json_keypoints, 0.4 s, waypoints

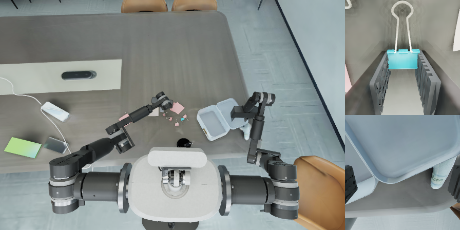R 489 -422 150, 2 0 -100, 0 -100 0, 80. L 646 75 15, 27 -5 -96, 16 99 0, 23. Camera -109 20 1345, 46 -1 -89, 2 -100 2
{"right": {"points": [485.9, -422.8, 269.5, 488.7, -372.3, 149.7, 489.1, -472.3, 149.3]}, "left": {"points": [612.7, 80.7, 129.8, 649.0, 96.0, 14.5, 642.0, 53.8, 14.6]}}

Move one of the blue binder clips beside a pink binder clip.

{"right": {"points": [485.9, -422.9, 269.4, 488.7, -372.4, 149.7, 489.0, -472.4, 149.3]}, "left": {"points": [595.8, 75.1, 168.1, 630.3, 79.1, 52.8, 627.0, 59.4, 52.8]}}
